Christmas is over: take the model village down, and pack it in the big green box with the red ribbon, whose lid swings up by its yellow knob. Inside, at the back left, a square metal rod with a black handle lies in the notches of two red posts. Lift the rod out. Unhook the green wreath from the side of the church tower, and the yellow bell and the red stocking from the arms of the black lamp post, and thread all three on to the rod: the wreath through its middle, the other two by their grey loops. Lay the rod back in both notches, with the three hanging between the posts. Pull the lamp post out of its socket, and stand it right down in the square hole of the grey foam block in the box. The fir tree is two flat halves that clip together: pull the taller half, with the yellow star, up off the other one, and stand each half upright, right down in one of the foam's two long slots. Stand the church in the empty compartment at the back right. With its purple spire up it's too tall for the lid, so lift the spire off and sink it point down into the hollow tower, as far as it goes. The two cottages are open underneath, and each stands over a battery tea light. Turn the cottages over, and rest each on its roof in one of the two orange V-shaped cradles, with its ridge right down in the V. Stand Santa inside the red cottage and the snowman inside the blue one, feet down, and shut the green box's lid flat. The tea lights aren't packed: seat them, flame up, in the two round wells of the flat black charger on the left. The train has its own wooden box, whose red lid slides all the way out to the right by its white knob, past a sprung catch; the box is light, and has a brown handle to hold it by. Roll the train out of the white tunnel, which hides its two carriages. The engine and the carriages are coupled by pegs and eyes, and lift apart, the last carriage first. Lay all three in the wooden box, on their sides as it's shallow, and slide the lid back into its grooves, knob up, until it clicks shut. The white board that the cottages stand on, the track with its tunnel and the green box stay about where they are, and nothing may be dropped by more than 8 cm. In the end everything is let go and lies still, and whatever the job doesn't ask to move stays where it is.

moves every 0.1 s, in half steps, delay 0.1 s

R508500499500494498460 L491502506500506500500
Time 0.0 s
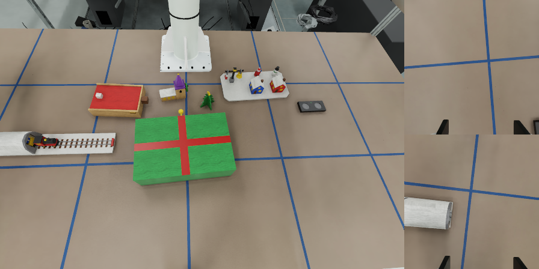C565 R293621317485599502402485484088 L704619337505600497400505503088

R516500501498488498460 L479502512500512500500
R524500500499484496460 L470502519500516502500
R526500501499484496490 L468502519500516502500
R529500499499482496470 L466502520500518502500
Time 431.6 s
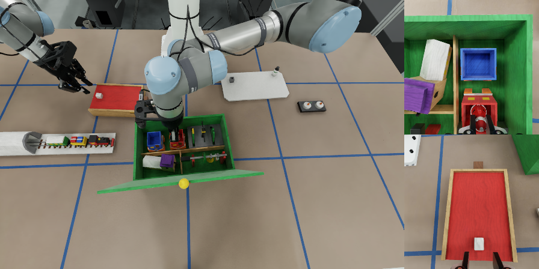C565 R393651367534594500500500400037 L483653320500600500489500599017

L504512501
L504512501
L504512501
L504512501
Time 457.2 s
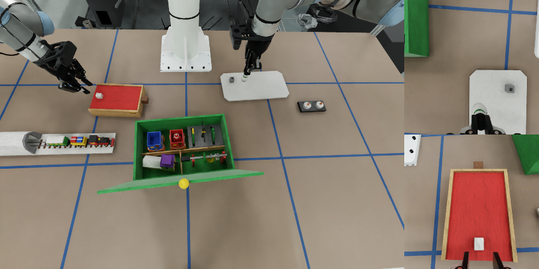C565 R393651367534594500500500400037 L551634381500600500489500599014

L463498471
L461498470
L461498470
L461498470
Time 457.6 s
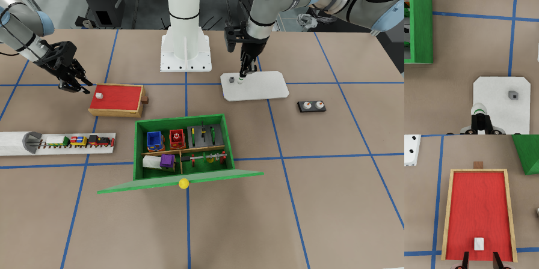C565 R393651367534594500500500400037 L547634378500600500489500599014

L465500471
L465500471
L465500471
L463500471
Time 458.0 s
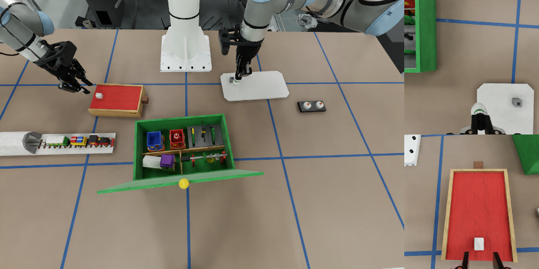C565 R393651367534594500500500400037 L542634374500600500489500599014

L461500470
L461500470
L461500468
L461500468
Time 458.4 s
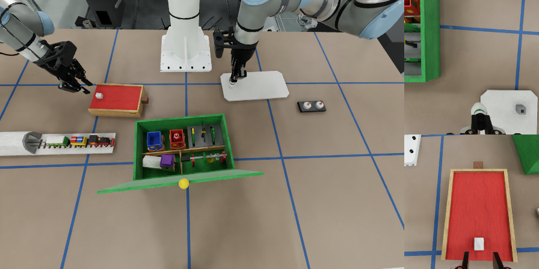C565 R393651367534594500500500400037 L537634371500600500489500599014

L465500471
L465500471
L465500471
L463500471
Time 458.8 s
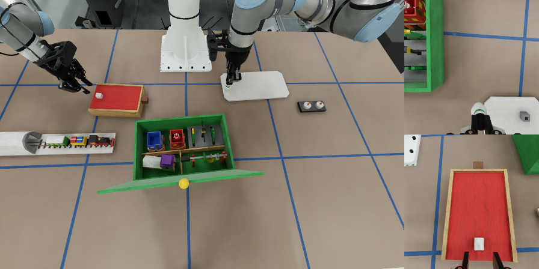C565 R393651367534594500500500400037 L533634368500600500489500599014

L463500471
L461500470
L461500468
L461500468
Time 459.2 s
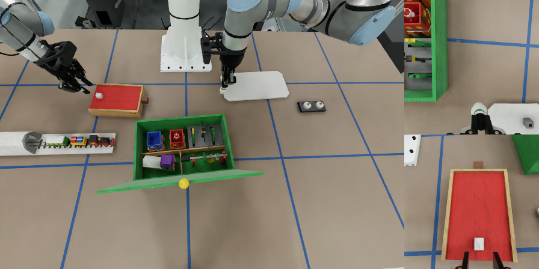C565 R393651367534594500500500400037 L528634364500600500489500599014

L463500471
L463500471
L463500471
L463498471
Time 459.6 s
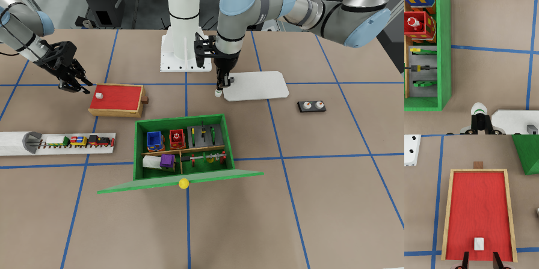C565 R393651367534594500500500400037 L523634361500600501489500599014

L463498471
L463498469
L463500469
L461500468
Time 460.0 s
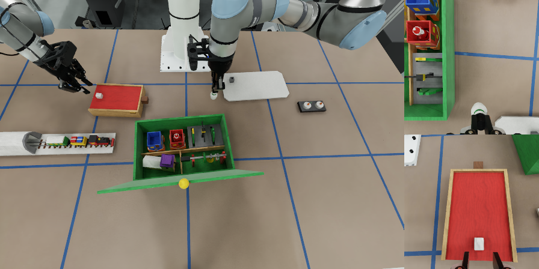C565 R393651367534594500500500400037 L518634358500600501489500599014

L463500471
L463500471
L463500471
L461500470
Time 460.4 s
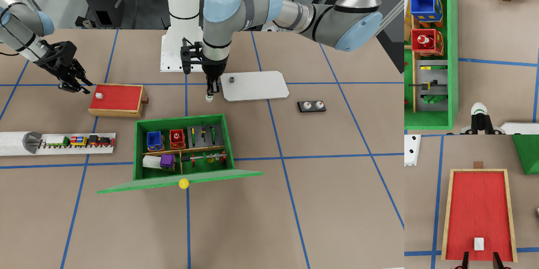C565 R393651367534594500500500400037 L514634354501600501488499599014

L461500468
L461498468
L461498468
L461498468
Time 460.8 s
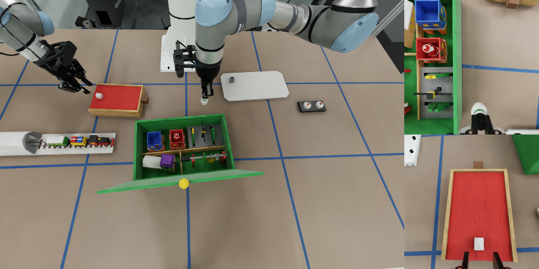C565 R393651367534594500500500400037 L509634351501600501488499599014

L463498471
L463500471
L463500471
L461500468
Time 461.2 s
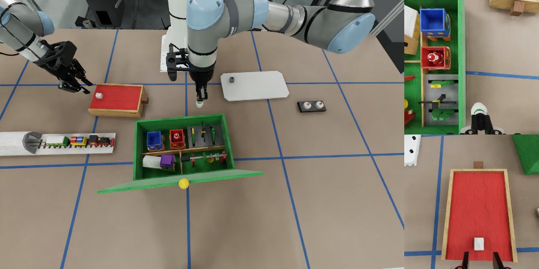C565 R393651367534594500500500400037 L504634348501600501488499599014

L461500468
L459498468
L459498468
L459498468
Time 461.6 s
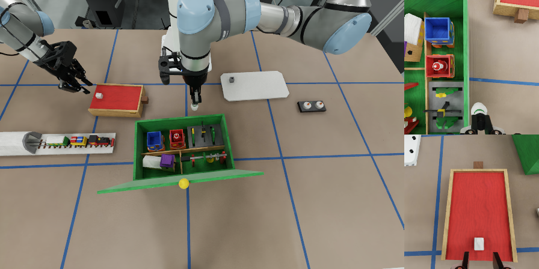C565 R393651367534594500500500400037 L500634344501600501488499599014

L463498471
L463500471
L463500469
L463500469
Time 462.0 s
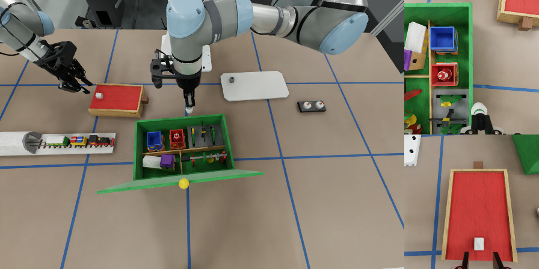C565 R393651367534594500500500400037 L495634341501600501488499599014

L461498468
L461498468
L461498468
L461498468
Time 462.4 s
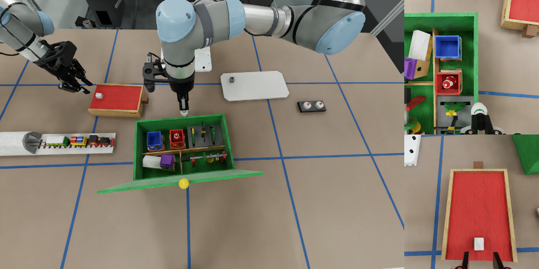C565 R393651367534594500500500400037 L490634337501600501488499599014

L463500469
L463500469
L463500469
L461498468
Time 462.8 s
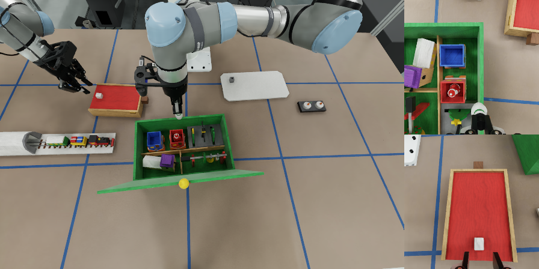C565 R393651367534594500500500400037 L486634334501600501488499599014

L461498468
L459498468
L459498468
L459498468
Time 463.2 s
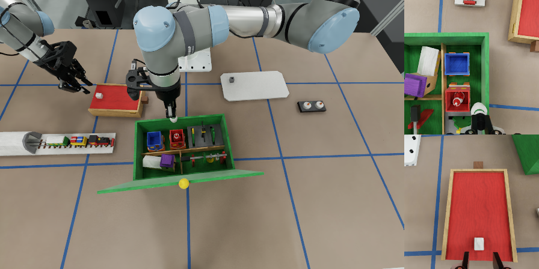C565 R393651367534594500500500400037 L481634331501600501488499599014

L463498471
L463498471
L463498469
L463498469
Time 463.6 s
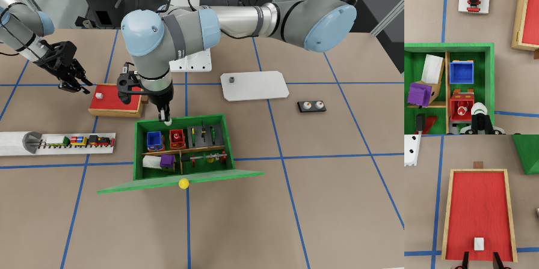C565 R393651367534594500500500400037 L476634327501600501488499599014

L461498468
L463498469
L465498471
L468500474
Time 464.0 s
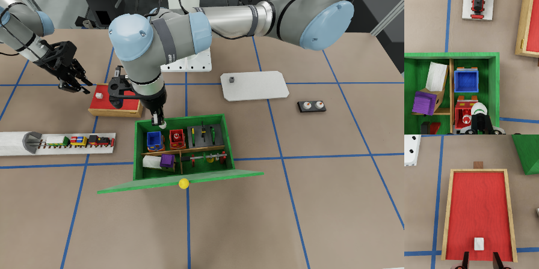C565 R393651367534594500500500400037 L471634324501600501488499599014

L470500474
L474500477
L477498480
L481502482
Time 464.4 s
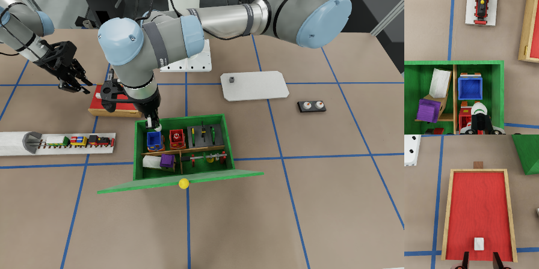C565 R393651367534594500500500400037 L468635321501600501488499599014

L484506485
L486508487
L488510488
L490510490
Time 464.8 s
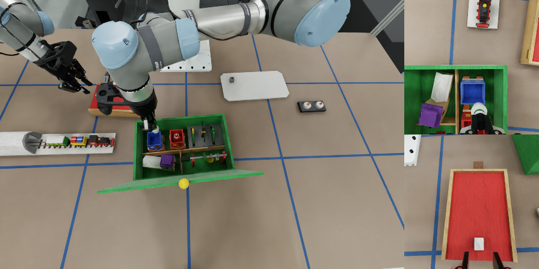C565 R393651367534594500500500400037 L466635320501600501488499599014

L492510490
L491510492
L493510493
L493508495
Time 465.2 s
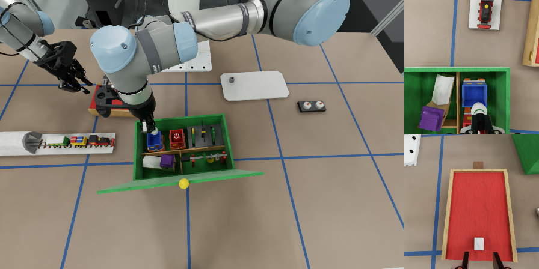C565 R393651367534594500500500400037 L465637319501600501488499599014

L493508495
L492508497
L492508497
L494506497
